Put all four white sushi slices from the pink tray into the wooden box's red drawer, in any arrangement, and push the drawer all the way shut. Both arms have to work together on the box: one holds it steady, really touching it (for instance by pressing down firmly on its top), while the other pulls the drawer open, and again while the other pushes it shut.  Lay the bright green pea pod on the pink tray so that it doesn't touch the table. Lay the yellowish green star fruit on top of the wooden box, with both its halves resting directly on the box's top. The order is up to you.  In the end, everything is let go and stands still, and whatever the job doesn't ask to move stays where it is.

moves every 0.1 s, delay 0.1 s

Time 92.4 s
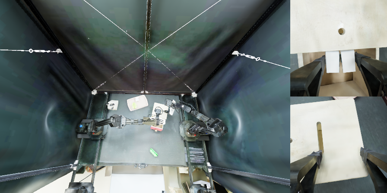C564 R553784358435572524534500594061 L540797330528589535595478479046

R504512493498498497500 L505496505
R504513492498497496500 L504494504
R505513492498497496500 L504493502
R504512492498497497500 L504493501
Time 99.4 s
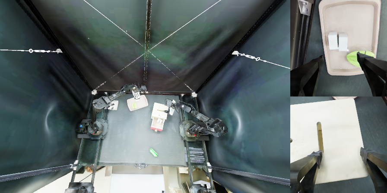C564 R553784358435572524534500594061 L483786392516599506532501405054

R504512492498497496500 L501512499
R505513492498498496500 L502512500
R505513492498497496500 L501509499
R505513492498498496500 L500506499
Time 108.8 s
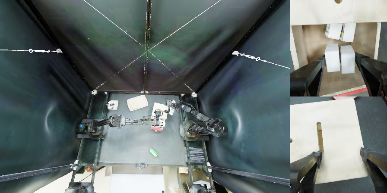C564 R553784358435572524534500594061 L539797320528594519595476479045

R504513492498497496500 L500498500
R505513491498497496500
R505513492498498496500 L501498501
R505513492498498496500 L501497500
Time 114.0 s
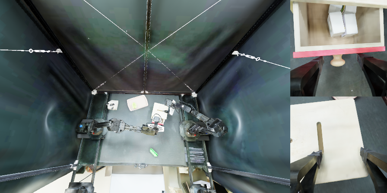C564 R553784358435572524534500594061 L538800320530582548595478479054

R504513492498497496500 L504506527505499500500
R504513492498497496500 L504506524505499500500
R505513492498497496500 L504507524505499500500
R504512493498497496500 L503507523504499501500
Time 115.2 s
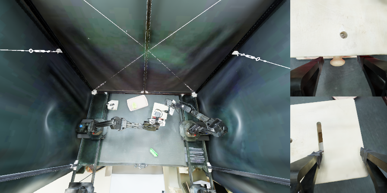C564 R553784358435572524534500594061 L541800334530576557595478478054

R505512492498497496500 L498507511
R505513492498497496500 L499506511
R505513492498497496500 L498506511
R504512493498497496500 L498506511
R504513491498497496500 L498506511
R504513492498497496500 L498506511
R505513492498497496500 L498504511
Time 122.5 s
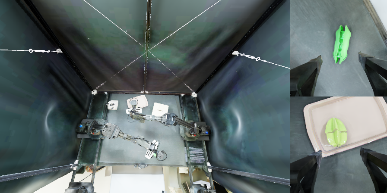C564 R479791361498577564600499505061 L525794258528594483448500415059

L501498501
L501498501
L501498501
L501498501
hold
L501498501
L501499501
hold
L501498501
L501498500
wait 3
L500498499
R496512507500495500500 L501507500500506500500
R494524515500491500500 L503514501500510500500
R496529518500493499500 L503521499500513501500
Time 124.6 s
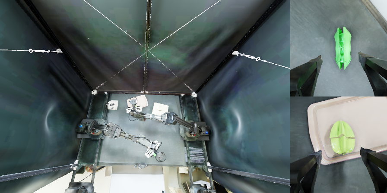C564 R476799366491576564599501513061 L527799258526594478434500425059

R503524508 L498521492
R504523510500501497500 L496523493500502502500
R503522510 L495525494501502503500
R503520509 L494521494501502503500
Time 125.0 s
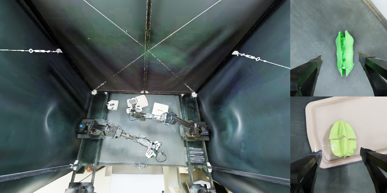C564 R476803368491576564599500514061 L529803257527593477433501426059

R501516509 L494520494501502503500
R500515510 L495519494501502502500
R500515511 L495521494501502502500
R501515512 L495520494501502502500
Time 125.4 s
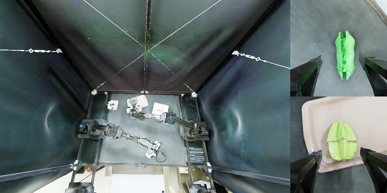C564 R476805370492576564599500513061 L529806257527594477433501426059

R501513509 L494518495501502503500
R501512507 L493516495501502503500
R500511503 L494513495
R500511502 L494512495
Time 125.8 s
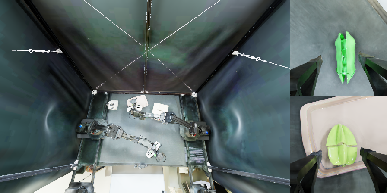C564 R476806371492576564599500513061 L529807257526594477433501426059

R501510503 L494513495501502503500
R501511503 L494512495
R501508503 L495508496
R500504502 L497504497
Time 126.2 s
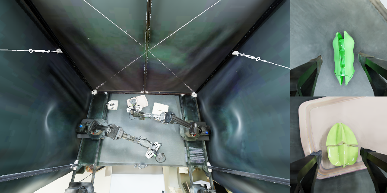C564 R476807372492577564599499513061 L528810256524594477432500426059

R500501502 L498503499
hold
hold
hold
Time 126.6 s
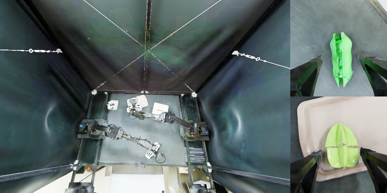C564 R476808372493577564599499513061 L527810255524594477432500427059

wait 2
R500500500500500500494 L499501500500500500494
R501500501500500500494 L500501501500500500494
R500500500500500500488 L499502500500500500488
R500500500500500500488 L500500500500500500488
R500500500500500500488 L501499500500500499488
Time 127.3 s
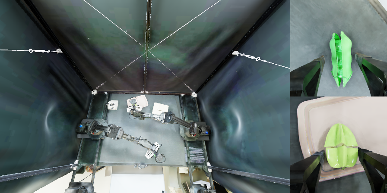C564 R476808372493576564599499513049 L527811255524594477432499427047

R500500500500500500488 L500499499500500500488
R501501500500500500494 L501499500500500500488
R500500500500500500494 L500499500500500500488
R500500500500500500494 L501499499500500500488
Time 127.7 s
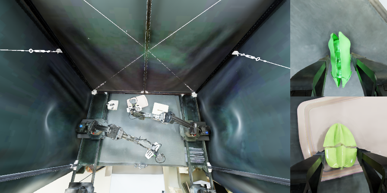C564 R476808372493576564599499513046 L527811256524594477432499427034

R501500500500501500504 L502498500500500499488
L501499500500500500494
L501498500500500499494
R501484501 L501498499500500499494
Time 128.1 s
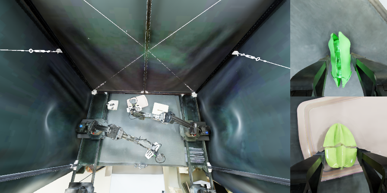C564 R476808372493576564599499513046 L527811256523595477432499427033

R501470500 L501498500500500499504
R500467499
R506458498502503502500
R512453496504505502500
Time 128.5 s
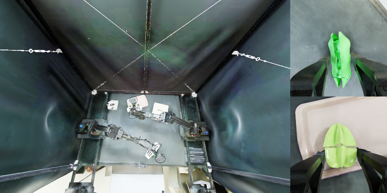C564 R478804372496577564599496512046 L527811256524594477432500427033

R518449495505505502500
R513463492504503502500
R516465490504503501500
R521466488505503501500
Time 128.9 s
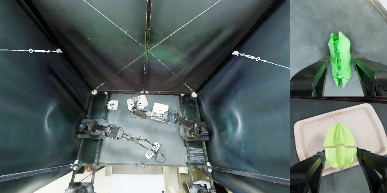C564 R484792373500574568600496505046 L527811255524594477432500427033

R525460487505504501500
R518468488504502501500
R521471489504503500500 L500497500
R526471488504503500500 L501495499
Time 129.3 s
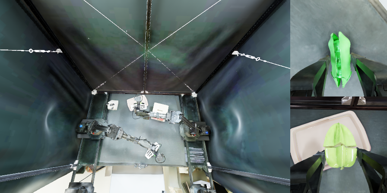C564 R492782371504570572600495499046 L527811255524594477432500427033

R532469487505504500500 L500494500
R523474489504503501500 L501495500
R524478488504502501500 L501484502
R530478488504503500500 L501472503499499499500
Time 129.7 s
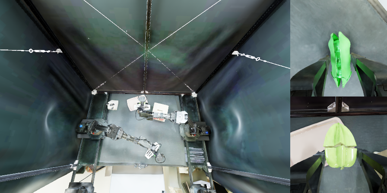C564 R502774369508566575600495494046 L526810256523595478431499427033

R534475487505504500500 L501463505499498498500
R526481489504503500500 L503470504499498497500
R527485489503502500500 L499472513500497497500
R532486488504502500500 L495473523500496497500
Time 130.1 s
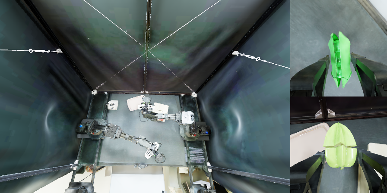C564 R511769367511563577599495490046 L526801256525594477432500427033

R538485487504504500500 L492471531500496496500
R529488489503502500500 L495480529500496497500
R529494489503502500500 L494486531501496498500
R534498489504503500500 L490488534501496498500
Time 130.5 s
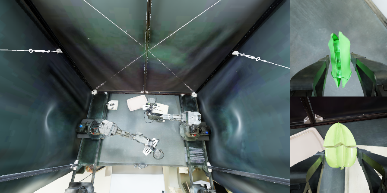C564 R522764365514560579599496485046 L523792263529593478434503425033

R540499487504503500500 L488485539501496497500
R529500489503502500500 L493489532500496497500
R527506491503502500500 L493492534500496498500
R530514490503502499500 L490494536500497499500
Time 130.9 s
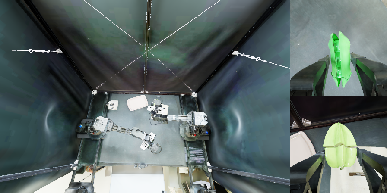C564 R535764362517557581598499480046 L518786275534592480437506422033

R534518489503502499500 L488493541500496498500
R524514491 L492495533500496498500
R514516493501501499500 L492497532500497499500
R508520495 L489499535500497500500
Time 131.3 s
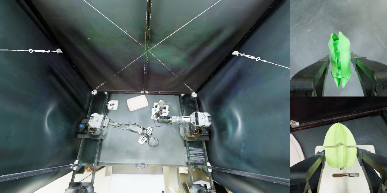C564 R544768360520555581597500476046 L514782285537591481439508421033

R507524495502500499500 L488497541500496499500
R505520495 L493499535500496499500
R503521496501499497500 L492501534499496500500
R502523496500499497500 L490502535499497500500
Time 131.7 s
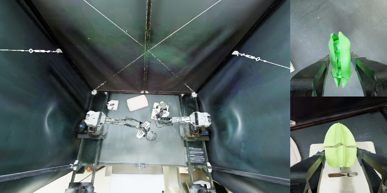C564 R545773360519554582597503475046 L511780296539590482441509420033

R502525496500499496500 L487501542499496500500
R501519496500499496500 L491503534499496500500
R502514496500499497500 L491505533499496501500
R502510496500499497500 L490505535499497501500
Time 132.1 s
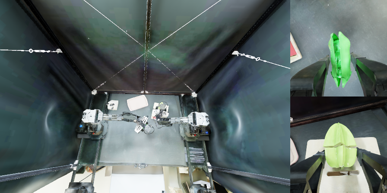C564 R545777360520554582597502475046 L507779307541589482444510418033

R501508496 L488505541499497501500
R501508496500499497500 L491506534499496502500
R502507497500499497500 L491507533499496502500
R502506497 L489509534499497502500
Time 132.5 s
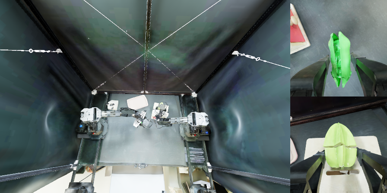C564 R545779360520554582597501476046 L503778320542589484446510417033

R501504498 L487508541499497502500
R500502499 L490508534498496502500
L490509533498496503500
L490511534498497503500
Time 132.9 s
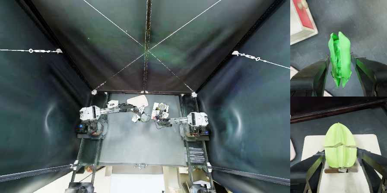C564 R546780359520554582597500476046 L500778330543589485448510415033

L488512540498497503500
L491511534498497503500
L491514533498497504500
L492515534498497504500
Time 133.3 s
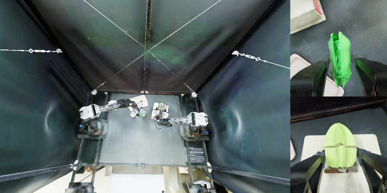C564 R546780359520554582597500476046 L495780342541590485449509414033

L492515540498497504500
L494512534498496503500
L495514534498496503500
L494516536498497503500
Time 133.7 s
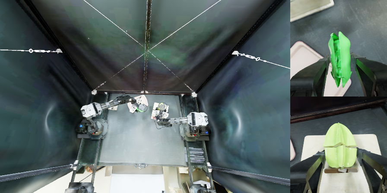C564 R546780359520554582597500476046 L492782353539591486451507413033

L493518541497497504500
L494515534498497503500
L494517533498497503500
L495521535498498504500
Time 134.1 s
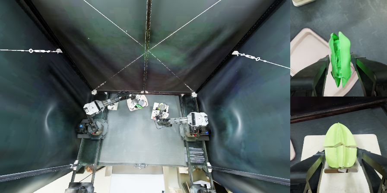C564 R546780359520554582597500476046 L489785364537592486453505412033

L493524539498497504500
L493520533498496503500
L494523530498497503500
L496529529498498504500
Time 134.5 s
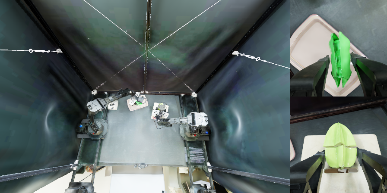C564 R546780359520554582597500476046 L487790374535593486455503411033

L495532532498497505500
L496524524498497503500
L497524516499498502500
L499525510
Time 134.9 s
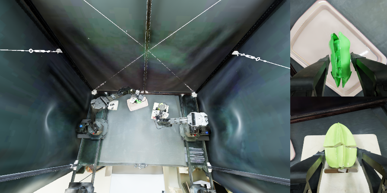C564 R546780359520554582597500476046 L486797381532594486457501410033

L500526507499499502500
L498524505498498502500
L497522504498499502500
L497521503498499502500
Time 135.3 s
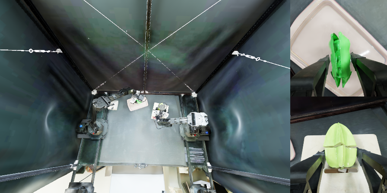C564 R546780359520554582597500476046 L486802383532594487457502410033

L496520503497499502500
L496520501497499502500
L496520502498499502500
L496519502
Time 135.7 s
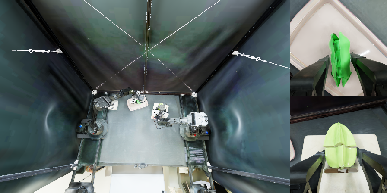C564 R546780359520554582597500476046 L487805383531594487457501410033

L497517500
L496515500497499501500
L495513500497499502500
L495513500497499502500
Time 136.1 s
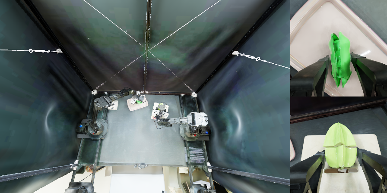C564 R546780359520554582597500476046 L487807384532594487457502410033

L495511501498498502500
L495512501498498502500
L496508501
L497506501
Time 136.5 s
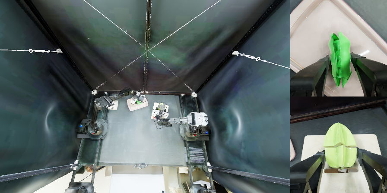C564 R546780359520554582597500476046 L486809384530594486458500409033

L499503500
hold
hold
hold
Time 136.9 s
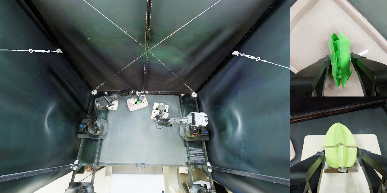C564 R546780359520554582597500476046 L486810384530594486458499409033

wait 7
R500499500500500500515 L501499500500500500527
R500499500500500500515 L500499500500500500527
R500500500500500500510 L500500499500501500517
hold
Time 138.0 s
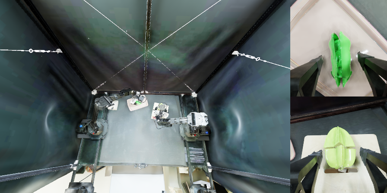C564 R546780359520554582597500476060 L485810384530594486458499409058

hold
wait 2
R498488494 L498487500
R497478488 L496475502
R494464481 L495458505
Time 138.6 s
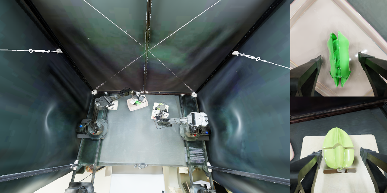C564 R546778359521553582597499476060 L485809383529594484458498409059

R492457476 L496446509
R492458478 L497445510502499498500
R492462480 L497450509502499498500
R495476488 L499467506502499498500
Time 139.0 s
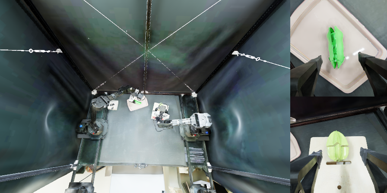C564 R544766352521553582597498476060 L482796384528594483457496410059

R497488494 L502478506503499497500
R497494497 L502488505502500498500
R497496498 L503489505503500498500
R497496498 L503488505503499498500
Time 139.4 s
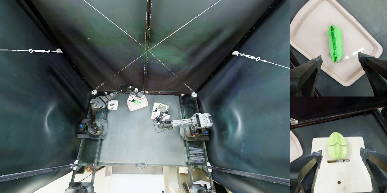C564 R544762350522553582597499475060 L482792384529594483458496409059

R497496498 L503489505502500498500
R497497498 L503491504
R498498499 L501495502
L500498501
